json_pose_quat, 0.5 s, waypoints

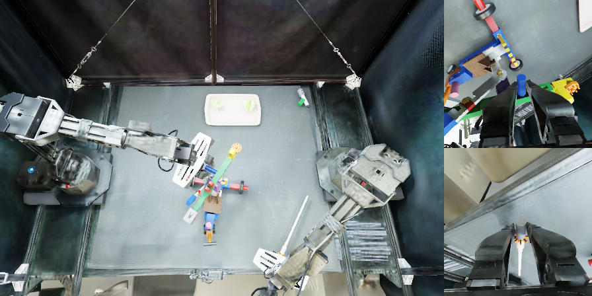R -282 -197 45, 17 -13 -98, 51 86 -3, 14. L -31 14 191, 14 -36 -92, 82 -48 31, 12. Camera -319 -5 974, 41 -2 -91, -2 -100 2
{"right": {"position": [-0.282, -0.197, 0.045], "rotation": [0.100, 0.264, 0.959, -0.041], "gripper": 0.014}, "left": {"position": [-0.031, 0.014, 0.191], "rotation": [0.196, 0.861, 0.469, -0.026], "gripper": 0.012}}

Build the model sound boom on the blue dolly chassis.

{"right": {"position": [-0.183, -0.200, 0.165], "rotation": [0.027, 0.527, 0.849, -0.028], "gripper": 0.000}, "left": {"gripper": 0.000}}
